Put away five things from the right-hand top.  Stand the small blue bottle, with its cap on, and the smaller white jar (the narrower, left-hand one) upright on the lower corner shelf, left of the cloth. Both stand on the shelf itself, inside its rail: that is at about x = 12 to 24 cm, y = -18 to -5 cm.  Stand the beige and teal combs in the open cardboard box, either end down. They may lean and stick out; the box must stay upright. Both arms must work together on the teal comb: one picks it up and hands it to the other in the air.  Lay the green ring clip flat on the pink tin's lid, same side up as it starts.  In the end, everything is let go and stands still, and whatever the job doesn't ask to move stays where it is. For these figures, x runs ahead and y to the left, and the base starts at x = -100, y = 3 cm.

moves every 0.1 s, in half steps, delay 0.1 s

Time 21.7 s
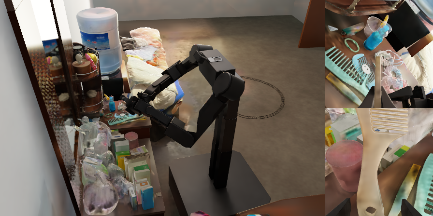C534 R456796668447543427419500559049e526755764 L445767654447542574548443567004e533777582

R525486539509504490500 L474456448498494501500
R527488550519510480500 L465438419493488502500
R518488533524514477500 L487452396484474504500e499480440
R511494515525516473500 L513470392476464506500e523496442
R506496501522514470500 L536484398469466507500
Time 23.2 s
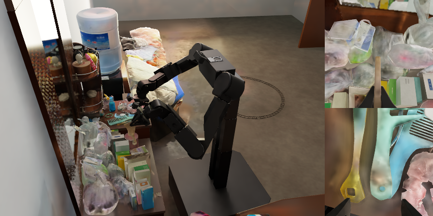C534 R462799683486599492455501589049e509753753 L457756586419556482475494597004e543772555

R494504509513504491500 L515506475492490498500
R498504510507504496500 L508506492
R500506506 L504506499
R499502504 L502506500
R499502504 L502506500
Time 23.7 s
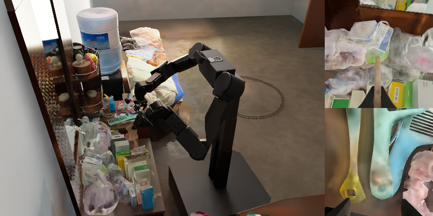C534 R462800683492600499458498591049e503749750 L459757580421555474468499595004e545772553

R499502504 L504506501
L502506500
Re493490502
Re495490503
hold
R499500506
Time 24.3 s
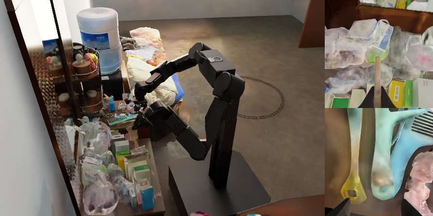C534 R462800682493600499457498590049e502749750 L459757580421556474468499595004e545772553

R499500504
R501500504
R499500504
hold
hold
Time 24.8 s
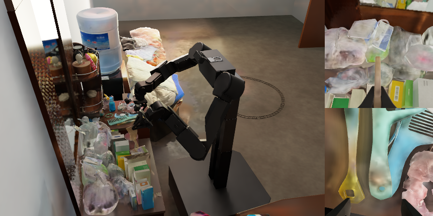C534 R462800683493600499458497591049e502748750 L459757580421556474468499595004e546772553

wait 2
R500514506500498500500 L500514498
R502530515500496500500 L499530498
R505540520 L499562496503500495500
R509548521501498496500e498482510 L498584493504500493500
R506540510e486476505 L497594487502498490500
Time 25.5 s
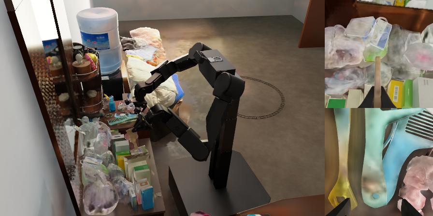C534 R461805684492600497456499590049e503748751 L459764581420555476469498595004e549774554

R500528516506498500500 L497596487502498490500
R495510503 L493590486504496493500
R501504496 L495590486504496493500
R503502495e484484496 L494582490503498495500
R503502495e483478496 L495574495506498493500
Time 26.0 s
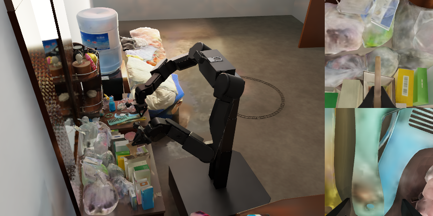C534 R462810686493600498456498590049e502746752 L458786578423559476469498595004e557779556

L494556499507498496500
L493542502507498498500
L495534505505498497500
L494530509504498499500
Re486482497 L493516513506498500500
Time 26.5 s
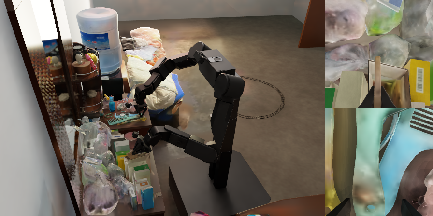C534 R461810686493600499455498589049e500743752 L458798575425562476469499595004e561781557

Re486482497 L494506517508500500500
L491496520508500502519
L493496519506500501519
L493496521506500501513
L493496521
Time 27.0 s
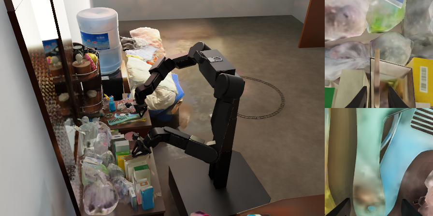C534 R461810686493600499455498589050e499742752 L458800574426562476468499595021e561781557

L493496521
L494498515
L497498505
hold
hold
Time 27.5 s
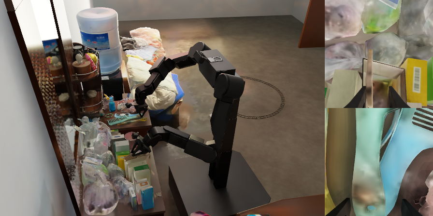C534 R462811686493600499455498589050e499741752 L457799577425562477469497595022e561782558

hold
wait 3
R500500500500500500495
R500500500500500500495
R500500500500500500492
R500500500500500500492
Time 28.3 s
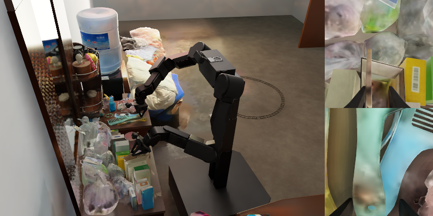C534 R462811686493600499455498589044e499741752 L457799577425563478469496595022e560782559

R500500500500500500492
R500500500500500500492
R500500500500500500492
R500500500500500500495
R500500500500500500495
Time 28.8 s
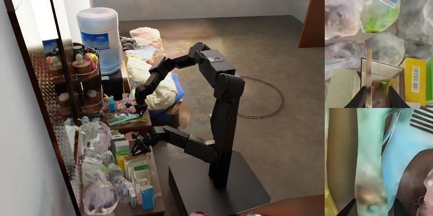C534 R462811686493600499455498589036e499741752 L457799577425563478469496595022e560782559

R500500500500500500506
hold
R500488500495500511500 L512488503
R499474498490500522500 L525476506
R501464494482494530500 L536446521501506504500
R503466486477490533500 L547432533505510505500
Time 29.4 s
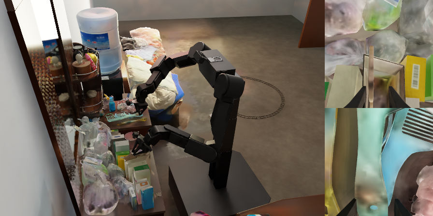C534 R460807686481598494455497589036e501740754 L459797578427564478467495594022e561782559

R503474480476484531500 L525418556514526510500
R502482469474480529500 L503414571524538512500
R497488470476480529500 L488410563523538514506
R497492472476478529500 L479402557524538519506
R496492476477478527500 L476402560527538517506
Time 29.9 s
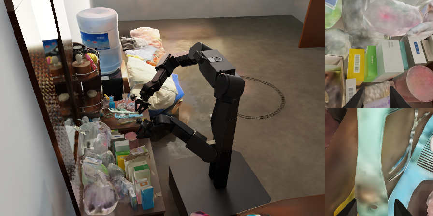C534 R459801678457584466441502581036e508740761 L462781600422561514496473596026e560782559

R491494479479482528500 L478410562525536515500
R488494481479482528500 L476410568527536515500
R488500481479482528500 L475408582531538516500e449494530
R488504491483486525500 L472414586530536514505e444494542
R487506493484486521500 L469424583531536510505
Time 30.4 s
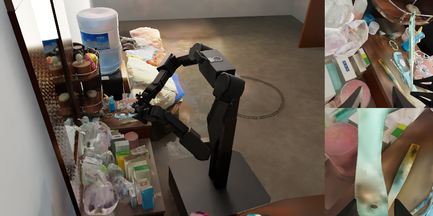C534 R458797668448559439425501566036e512741764 L458759620429542556534451580030e550779561

R489506495490490514500 L456458576519524507500
R489510501496498507500 L441494563507510504500
R496506501e509514498 L457516549
R500508502 L475520535
R498506501 L488510514
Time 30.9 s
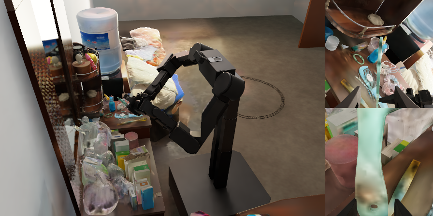C534 R456797667446549431420498561036e513742764 L448752636437530572548442566034e539777570

R497504497 L496504507
R497504497 L499498504
R499502496 L501496504
R501502496 L501496504
L501496504
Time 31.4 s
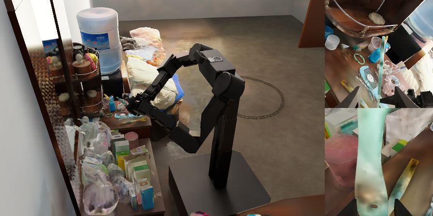C534 R456797668446549432421498561036e514743764 L447753637437531572548442566034e538777571

L500496502
hold
hold
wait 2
L491504510
L482510520
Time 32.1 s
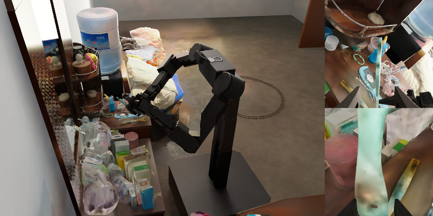C534 R456797667446549432421498561036e514743764 L447753637437531572548443567034e537776571

L473516534500500498495
L471518542503500497495
L475516535501500496492
L481514526
L489510512500500498490
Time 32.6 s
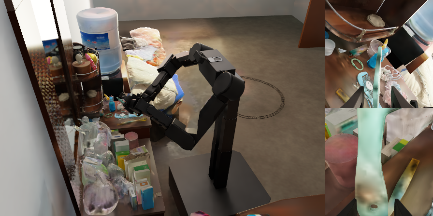C534 R456797667446549432421498561036e514743764 L441755644437531571548443567025e533775576

L495506505500502498490
L500504502500502498490
L498502501500500500493
L500502502502500500494
L501502502502500499495
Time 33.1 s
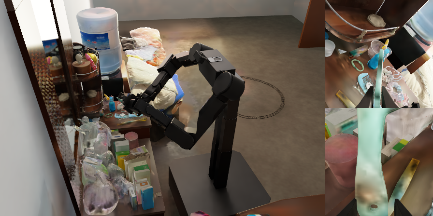C534 R456797667446549432421498561036e514743764 L440756645437531571548443567006e532775576

hold
hold
hold
L500500502500500500505
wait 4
R500500500500500500525
R500500500500500500525
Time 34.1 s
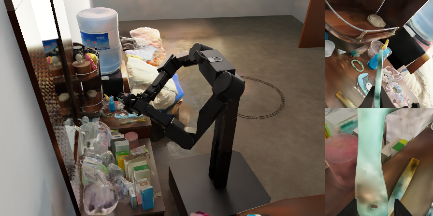C534 R456797668446549432421498561039e514743764 L440756645437531571548443567004e532775577

R500500500500500500517
L499502496
L499502496
L500502494
L501502496
L500502494
L501500496
L493490486
L487480476
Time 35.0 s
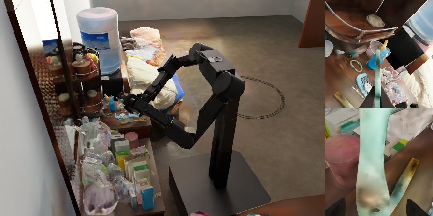C534 R456797668446549432421498561059e514743764 L440756646437531572548443566003e532774577

L479458445496494501500
L472440416491486502500
R484498496500506500500 L500452393482470508500
R469496492500514500500 L532472382473458510500
R429488480498532501495 L563482398471462509500
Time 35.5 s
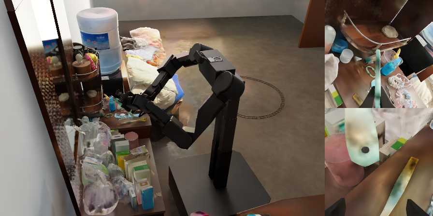C534 R455798668444550434423498563059e513745762 L437747633428536559538449577003e529771572

R398480472495546503495 L566492409471462509500
R382470460493550504492 L566490416471464509500
R382472460493550504492 L566492416471464507500
R381480466495546503492 L565494415470464505500
R380488468498544501493e452540387 L565496415470464505500
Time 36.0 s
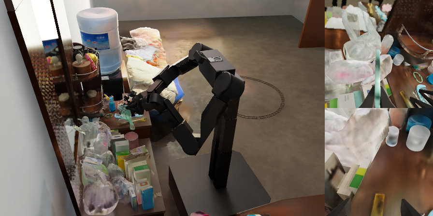C534 R431795661422548460454500589047e505757745 L451745610411542519507472596003e538773564

R393502475500530502500e462526404 L562496417470464505500
R411520476498514500500 L563500415470464503500
R437524497502508499500 L553502427475470502500
R454518511502508499500 L547502436479474503500
R475506508 L533504451483482502500
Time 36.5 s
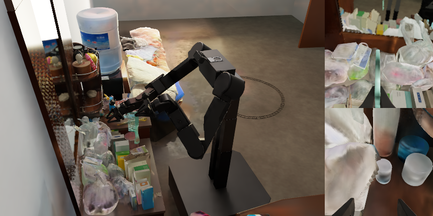C534 R411797653416547473469500595042e497762725 L464743590410537479475493597003e544773557

R489500503 L522506469490490499500e528514497
R492490498 L514504477492494498500e520512501
R494490500 L510504486
R494490500 L506498493
R494490500 L504496493
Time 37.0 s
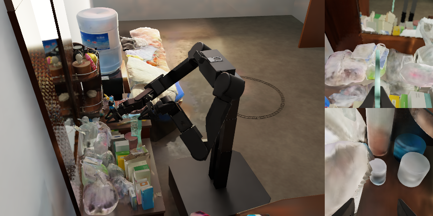C534 R410799654416548474470500596042e496762724 L467744585411536471469500595003e548775556

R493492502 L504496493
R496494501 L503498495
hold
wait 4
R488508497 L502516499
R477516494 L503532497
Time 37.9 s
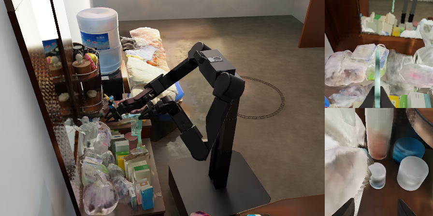C534 R408798654416547474470500596042e495761723 L468743585411535471468499595003e549776556

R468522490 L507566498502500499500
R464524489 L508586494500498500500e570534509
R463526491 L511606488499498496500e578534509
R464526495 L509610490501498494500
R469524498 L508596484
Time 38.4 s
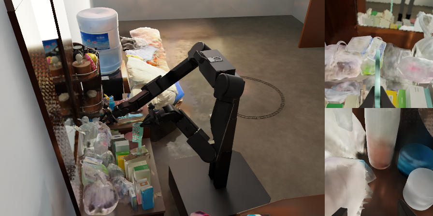C534 R401802651416547473470500595042e492760717 L469758586409532473470495595003e561782559

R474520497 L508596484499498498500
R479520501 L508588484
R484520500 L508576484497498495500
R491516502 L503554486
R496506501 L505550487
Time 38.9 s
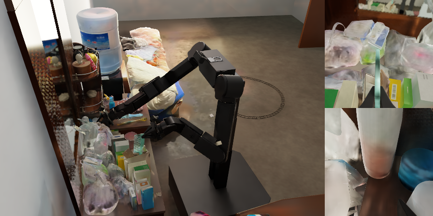C534 R395806650416547474471500596042e489759711 L471776585409530473469493595003e573786561

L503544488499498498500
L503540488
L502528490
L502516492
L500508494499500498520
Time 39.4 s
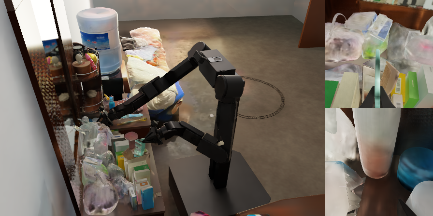C534 R394806650416547475471500596042e489759710 L471783584409531472469493595003e577787562

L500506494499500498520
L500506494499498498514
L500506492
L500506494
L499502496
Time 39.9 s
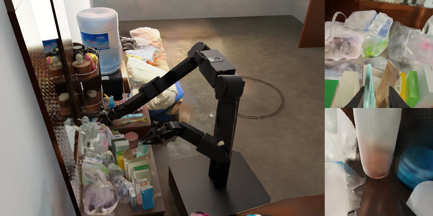C534 R394806650416547474471500596042e489759710 L471784584409531472469493595022e577787562

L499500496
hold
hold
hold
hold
